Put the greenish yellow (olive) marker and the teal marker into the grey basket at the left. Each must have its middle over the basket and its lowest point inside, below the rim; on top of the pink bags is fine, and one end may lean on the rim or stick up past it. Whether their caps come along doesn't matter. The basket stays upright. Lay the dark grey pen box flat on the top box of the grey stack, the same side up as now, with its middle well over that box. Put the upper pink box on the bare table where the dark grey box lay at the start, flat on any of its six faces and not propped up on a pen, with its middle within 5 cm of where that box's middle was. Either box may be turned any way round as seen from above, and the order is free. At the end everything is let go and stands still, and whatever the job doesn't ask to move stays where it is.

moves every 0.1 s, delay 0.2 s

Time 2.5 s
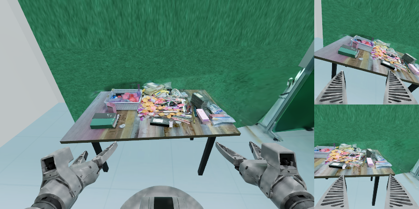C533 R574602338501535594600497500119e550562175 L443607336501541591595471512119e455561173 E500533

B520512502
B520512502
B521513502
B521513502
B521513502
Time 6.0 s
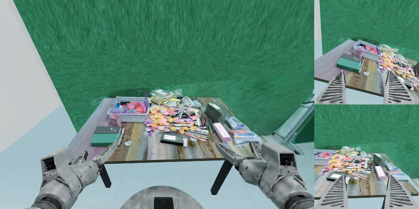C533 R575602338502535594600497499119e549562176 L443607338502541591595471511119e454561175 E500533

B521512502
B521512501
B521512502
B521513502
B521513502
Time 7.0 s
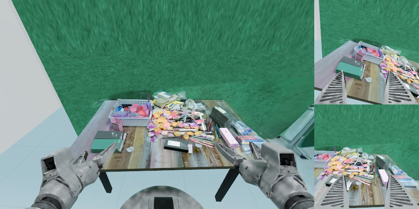C532 R570603335503535594600497498119e542563173 L438608336503541591595471510119e448562173 E500533

B521512502
B522512502
B522512502
B517511501
B517511501
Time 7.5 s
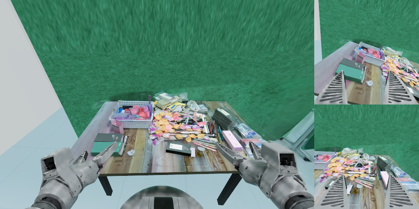C533 R575600338501535594600497500119e552560175 L444605336501541591595471512119e457558173 E500533

B517511501
B518511501
B520512502
B521512502
B521512502
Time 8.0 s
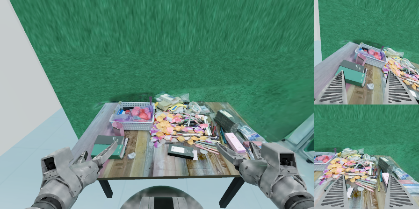C533 R574602336502535594600497499119e549562174 L443607336502541591595471511119e454560173 E500533

B521512502
B521512502
B521512501
B521512501
B521512502
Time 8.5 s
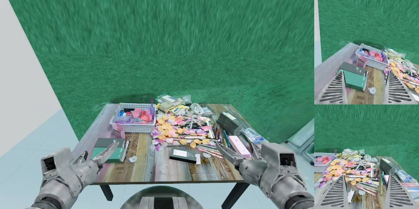C533 R574599339502535594600497499119e549559176 L443604338502541591595471511119e454558175 E500533

B521513502
B521513502
B521513502
B521512501
B521512501
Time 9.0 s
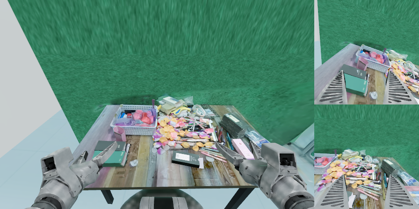C534 R573604337502535594600497499119e547565174 L441610336502541591595471511119e452563174 E500533

B521512502
B521512502
B522512502
B522512502
B522512502
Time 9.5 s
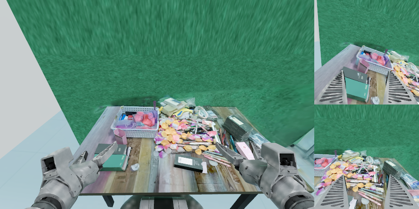C533 R569602334503535594600497498119e542562172 L437607334502541591595471511119e447561172 E500533

B521512501
B521513501
B521513502
B516511501
B512509501
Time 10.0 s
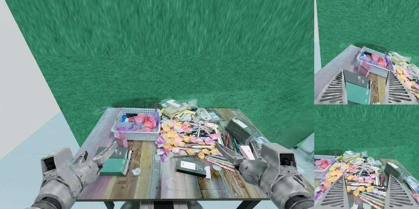C533 R575601336502535594600497499119e549561173 L443606335502541591595471511119e454560172 E500533

B508507501
B505505501
B503505500
B502505500
B502505501
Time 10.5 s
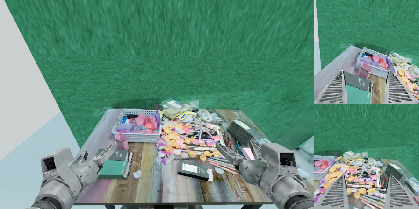C532 R575601338502535594600497499119e549561176 L443606338502541591595471511119e454559175 E500533

R494504501498493500468 B502505500
R487509502496486500468 B502505500
R480513504494478500485 B502505500
R477515505493473499500
R477514507493471498500
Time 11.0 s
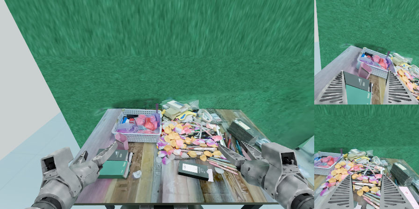C532 R570604338486540590599498517084e559568181 L443606338502541591595471511119e454559175 E500533

R477513507492471497500
R478513507491472495500e583520557
R479513507491472493500e581507563
R480515507491472491500
R482515508491473489500
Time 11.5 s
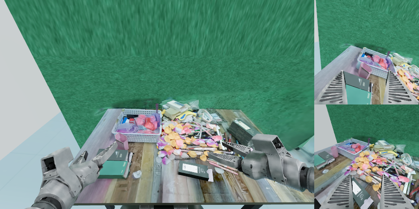C532 R558613339448555565578500563084e593580203 L443606338502541591595471511119e454559175 E500533

R481517507491474487500
R483519508491475485500
R485522509491477481500
R488523512493479479500
R497519517497484479500
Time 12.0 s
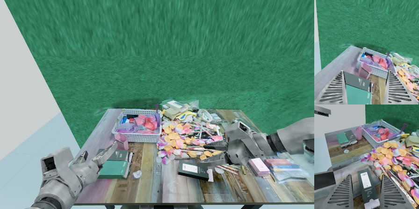C532 R545626338440576524542504591084e619573238 L443606338502541591595471511119e454559175 E500533

R502516522499488481500e497488569
R505512524502493486500e491501547
R500506522503496492500e490505529
R499505513502499497500
R500504507
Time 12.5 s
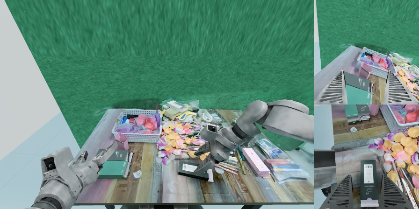C532 R544639341458590509524502597084e623566264 L443606338502541591595471511119e454559175 E500533

R501504502
R500502501
hold
hold
hold
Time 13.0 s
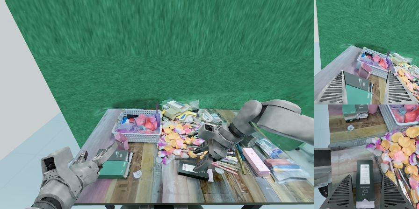C532 R544640343458590510524501597084e622567266 L443606338502541591595471511119e454559175 E500533

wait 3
R501511497
R501520495499499500500
R501523493
R501512497
R500510498
R500511498500499500500
R500512498
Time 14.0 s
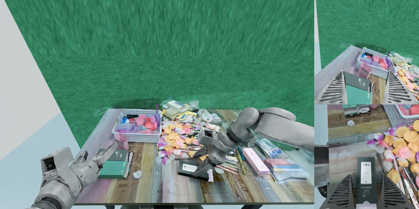C532 R544647342458591509524501597084e622569264 L443606338502541591595471511119e454559175 E500533

R500510498
R500508498
R500506498e496507496
R500506499e496507497
R498507497
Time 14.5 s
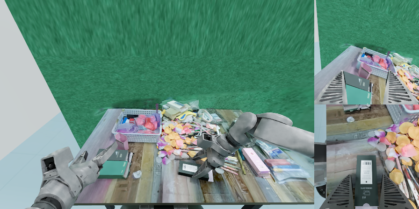C532 R545651342459591509523501597084e621570263 L443606338502541591595471511119e454559175 E500533

R499506498
R500504498
R500502499
hold
hold
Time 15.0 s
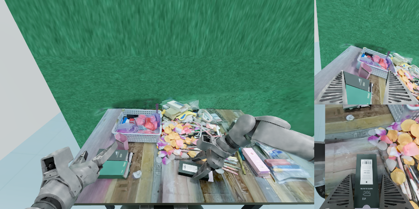C532 R544653341458591508523501597084e620572262 L443606338502541591595471511119e454559175 E500533

hold
R500500499500500500495
R500500499500500500495
R500500500500500500492
R500500500500500500492
R500500500500500500492
R500499500500500500492
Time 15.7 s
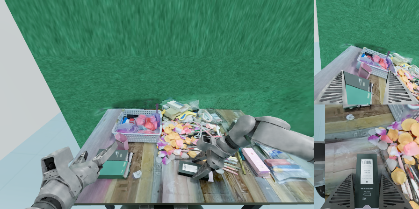C532 R544654341458591508523502597073e620572262 L443606338502541591595471511119e454559175 E500533

R500499500500500500492
R500500500500500500492
R500500500500500500492
R500499500500500500495
R500499500500500500492
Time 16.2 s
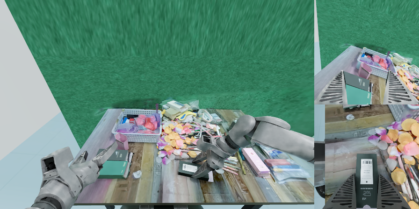C532 R544654341458591508523502597063e620572262 L443606338502541591595471511119e454559175 E500533

R500500500500500500495
R500500500500500500495
R500483500500500500506
R500467500
R508450506500503500500
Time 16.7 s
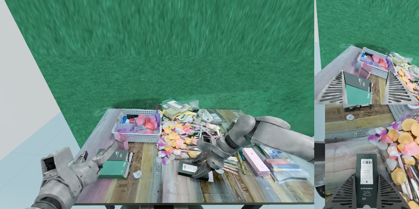C532 R544652340458590508523502597062e621570263 L443606338502541591595471511119e454559175 E500533

R515440510500507499500
R531447519500511499500
R542457525500513499500
R553475529500515499500
R556486529499516500500
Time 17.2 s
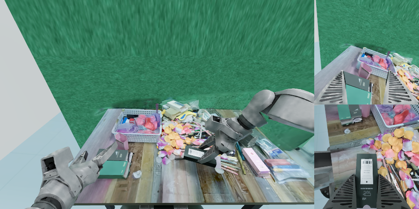C532 R554626348460590515535501594062e625563266 L443606338502541591595471511119e454559175 E500533

R558493529498516500500
R557492531499516500500
R557488534500517500500
R556486536501518500500
R558486536501518500500
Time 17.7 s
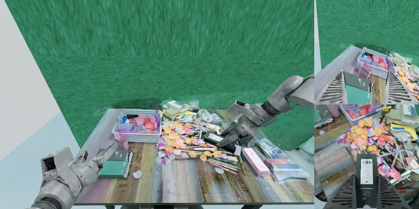C532 R583621364465591524560502580062e627557267 L443606338502541591595471511119e454559175 E500533

R557485536500517500500
R556483538500516500500
R556478541502516500500
R556479542503515501500
R555483540502514501500
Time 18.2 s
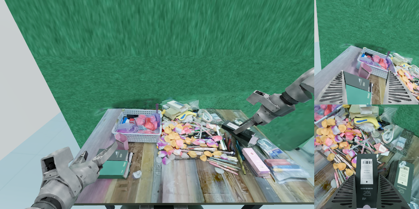C532 R613618379475591532581501559062e626554275 L443606338502541591595471511119e454559175 E500533

R544491536502509501500e491488528
R533497532503505501500e491490525
R521501523504503501500
R509510512
R501513504
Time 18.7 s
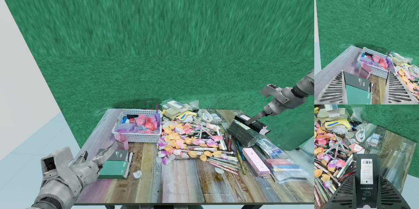C532 R635618393480591537589501546062e622552286 L443606338502541591595471511119e454559175 E500533

R498511501
R497504501
R498501500e502496500
Re502495500
R502495502
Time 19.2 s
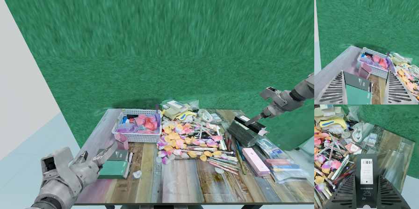C532 R634624393479591537589502546062e621553287 L443606338502541591595471511119e454559175 E500533

R500494503
R499495503
R499497502
hold
hold
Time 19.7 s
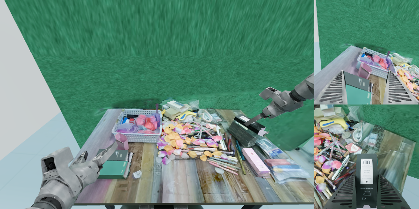C532 R635623394480591537589501546062e621553287 L443606338502541591595471511119e454559175 E500533

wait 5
R500502500
R501504501
R501506502
R500507502
R501506503
R502506502
R502505502e500496504
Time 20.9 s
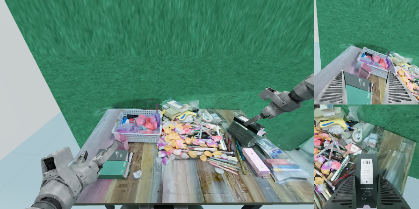C532 R635624395479590537589502546062e621553287 L443606338502541591595471511119e454559175 E500533

R502505502e501495503
R503501503
R503503501
R502505500
R501507499
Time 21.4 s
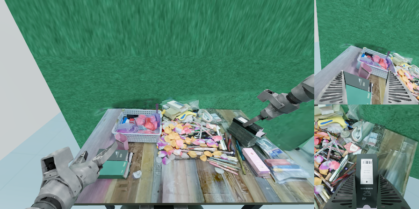C532 R635627396479590538589501546062e621553288 L443606338502541591595471511119e454559175 E500533

R501506499
R500505499
R500503499
R500502499
R500502499
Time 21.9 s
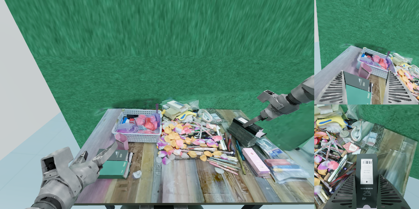C532 R635628396479590538589501546062e621553287 L443606338502541591595471511119e454559175 E500533

R500503499
R500502499
R500502499
R500502499
R500502499
R500502499
R501503499
R501502499
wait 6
R500500500499500500519
R500500500499500500519
R498498501500500500513
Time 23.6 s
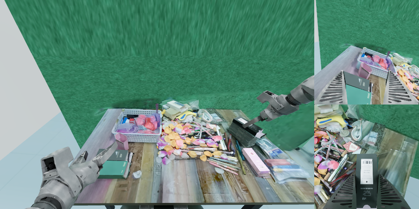C532 R636629395480591537589501546069e620554288 L443606338502541591595471511119e454559175 E500533

R499498501
hold
hold
hold
R501484498
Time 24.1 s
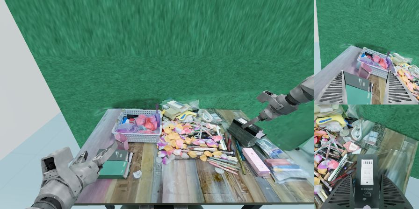C532 R635629395480591537589501546080e622552286 L443606338502541591595471511119e454559175 E500533

R502469496
R498461478503505501500
R495463460506510502500
R497497433502514500500
R495524421498517499500
R487542414495520499500e497545432
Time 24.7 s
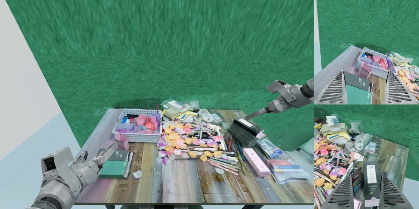C532 R633609388480585548593501537080e628549272 L443606338502541591595471511119e454559175 E500533

R480554401492524499500e492553430
R487567401489524499500e492544436
R500573406486523497500e492536447
R506565428487517497500e495521462
R505552454490511497500e498508477
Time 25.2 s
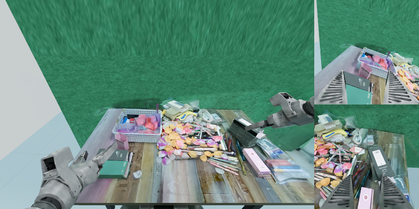C532 R626622368491587549599502514080e629556255 L443606338502541591595471511119e454559175 E500533

R502533478494504499500
R500514496
R501506500
R500503500e503493497
Re503493497
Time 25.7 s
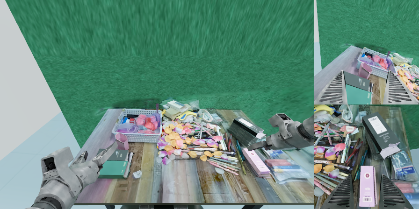C532 R627636357497591542600501504080e628560248 L443606338502541591595471511119e454559175 E500533

hold
hold
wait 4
R500511501500500500495
R500520502501500500495
R501522501501501499492
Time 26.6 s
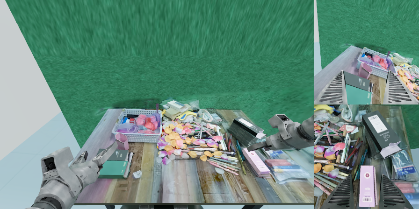C532 R626638357497591542600502504079e628559247 L443606338502541591595471511119e454559175 E500533

R500514500500501500494
R501510500e501497498
R502509502e501497498
R501511500
R501510499
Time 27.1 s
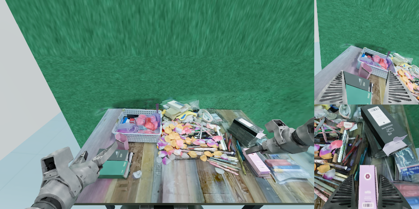C532 R627645358497590543600502503070e628560246 L443606338502541591595471511119e454559175 E500533

R501507501
R501506501
R501504502
R501504502
R501504502
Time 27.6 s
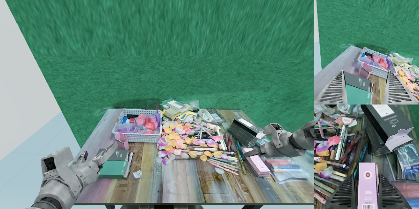C532 R627649357497591542600502504070e628560245 L443606338502541591595471511119e454559175 E500533

R501503502
R501501502e497506500
R501499502e497506500
hold
hold
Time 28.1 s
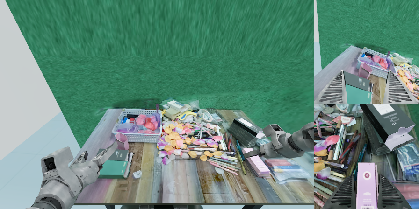C532 R627650357497591542600501503070e628561245 L443606338502541591595471511119e454559175 E500533

hold
hold
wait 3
R500500500500500500495
R500500500500500500495
R500500500500500500494
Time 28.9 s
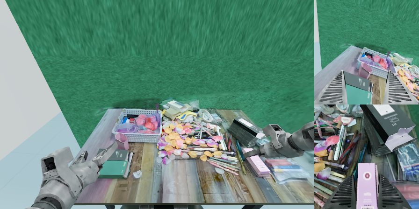C532 R627650358497591542600501503067e627562245 L443606338502541591595471511119e454559175 E500533

R500500500500500500494
R500500500500500500494
R500500500500500500494
R500500500500500500494
R500500500500500500494
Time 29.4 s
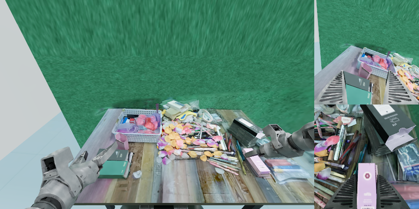C532 R627650358497591542600501504056e627562246 L443606338502541591595471511119e454559175 E500533

R500500500500500500494
R500500500500500500494
R501500500500500500494
R501500500500500500494
R501500500500500500494
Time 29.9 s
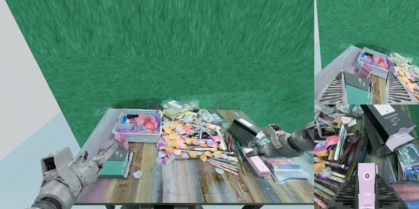C532 R627650358497591542600501504045e627562246 L443606338502541591595471511119e454559175 E500533

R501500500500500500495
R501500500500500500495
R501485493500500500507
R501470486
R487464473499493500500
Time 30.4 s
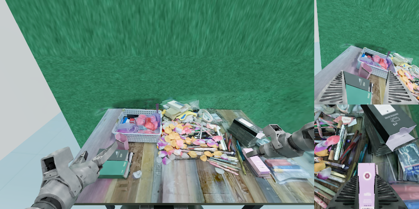C532 R627647358497590543600501504044e628561244 L443606338502541591595471511119e454559175 E500533

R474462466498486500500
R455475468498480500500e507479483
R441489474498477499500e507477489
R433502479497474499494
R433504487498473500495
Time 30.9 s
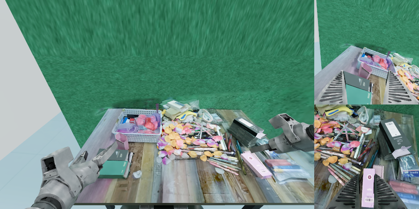C532 R611629348487590542596501528041e629555239 L443606338502541591595471511119e454559175 E500533

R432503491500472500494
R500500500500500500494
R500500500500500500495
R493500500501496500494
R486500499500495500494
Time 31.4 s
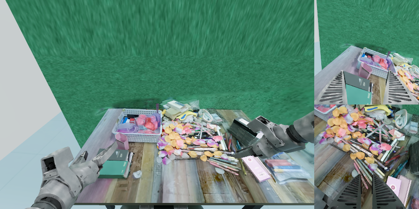C532 R595630346478590536586501551030e631549241 L443606338502541591595471511119e454559175 E500533

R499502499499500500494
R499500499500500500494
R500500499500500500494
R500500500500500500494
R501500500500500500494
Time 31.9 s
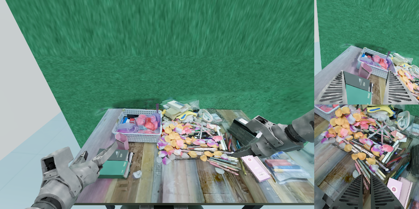C532 R591630345476590535584501555018e631549241 L443606338502541591595471511119e454559175 E500533

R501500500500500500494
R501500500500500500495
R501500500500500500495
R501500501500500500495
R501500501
